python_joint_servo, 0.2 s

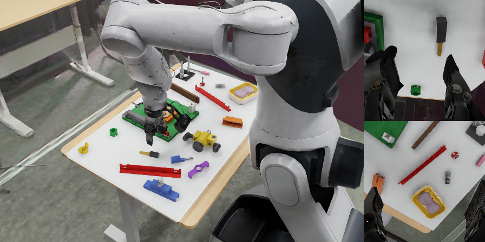R joints -72 -37 77 -127 -34 4 86, 369 -237 263, 35 24 -91, 57 -82 0, 109. L joints -9 -71 52 -91 98 -35 0, 363 161 67, 6 0 -100, -23 97 -1, 54. Camera -219 846 883, 43 -64 -64, -83 -56 0
right.servo_j([-1.261, -0.649, 1.352, -2.218, -0.595, 0.073, 1.506])
right.gripper.move(0.109)
left.servo_j([-0.160, -1.231, 0.915, -1.596, 1.702, -0.614, -0.003])
left.gripper.move(0.054)

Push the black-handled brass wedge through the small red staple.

left.servo_j([-0.152, -1.204, 0.924, -1.622, 1.687, -0.612, -0.005])
left.gripper.move(0.055)
